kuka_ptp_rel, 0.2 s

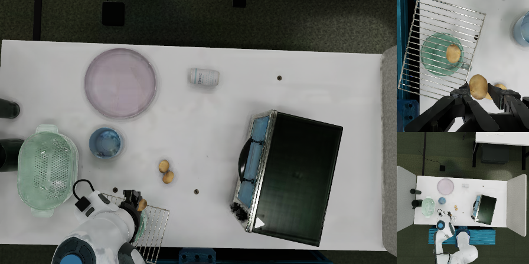R joints 25 -14 7 -160 1 144 -61, 307 186 172, -2 -1 -100, 100 4 -2, 34. Camera 504 28 935, 4 -2 -100, 2 -100 3

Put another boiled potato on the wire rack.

PTP_REL {A1 2.46, A2 -2.53, A3 1.72, A4 -2.28, A5 2.06, A6 -0.39, A7 1.83}
GRIP(0.0)
